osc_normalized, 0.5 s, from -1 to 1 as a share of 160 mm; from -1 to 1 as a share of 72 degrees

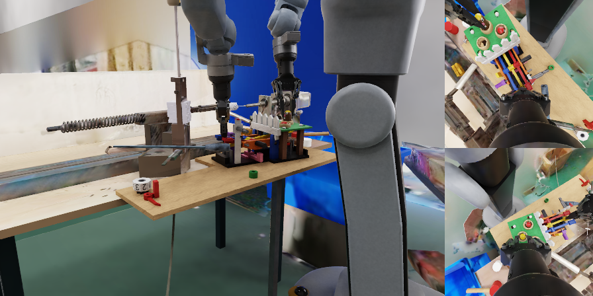R 233 -130 140, -15 23 -96, 83 56 0, 25. L 363 55 84, 0 -11 -99, -42 90 -10, 0. Camera -71 926 307, 44 -86 -25, -89 -45 0

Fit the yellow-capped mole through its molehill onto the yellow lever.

[-0.004, -0.001, 0.005, -0.005, -0.009, 0.249, 1.00, 0.000, -0.003, -0.005, 0.000, 0.000, 0.000, 1.00]
